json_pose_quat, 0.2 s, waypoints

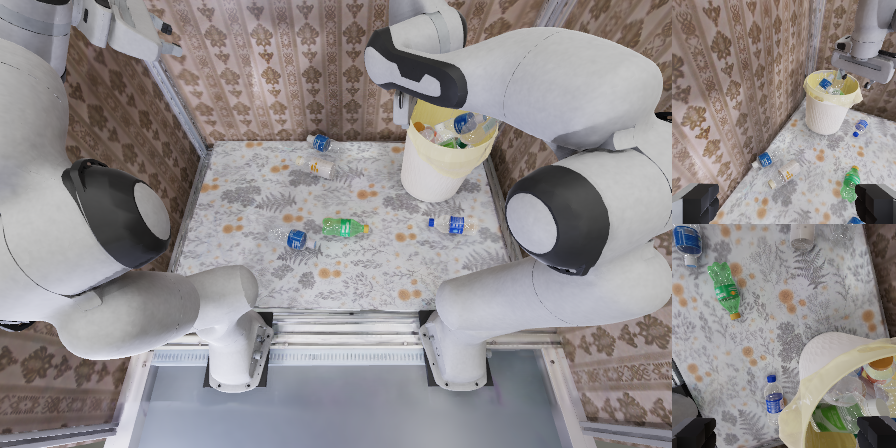R 463 -170 412, -6 -16 -99, 94 -33 -1, 76. L 478 355 600, 34 -66 -66, -89 -46 1, 77. Camera -169 6 952, 49 2 -87, 0 -100 -3
{"right": {"position": [0.463, -0.170, 0.412], "rotation": [0.047, 0.813, 0.576, -0.072], "gripper": 0.076}, "left": {"position": [0.478, 0.355, 0.600], "rotation": [0.215, 0.781, -0.472, 0.349], "gripper": 0.077}}

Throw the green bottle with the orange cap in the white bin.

{"right": {"position": [0.392, -0.116, 0.375], "rotation": [0.022, 0.781, 0.623, -0.043], "gripper": 0.078}, "left": {"rotation": [0.216, 0.780, -0.471, 0.350], "gripper": 0.078}}
